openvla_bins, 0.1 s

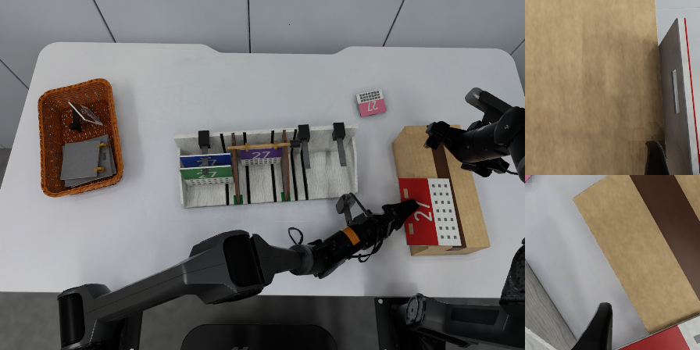R 384 -46 771, -1 7 100, 87 50 -3, 81. L 309 73 801, 87 -46 17, -1 -37 -93, 45. Camera 877, 1 -37 -93

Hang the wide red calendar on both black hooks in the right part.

122 121 135 133 123 117 227 128 128 128 128 128 128 116
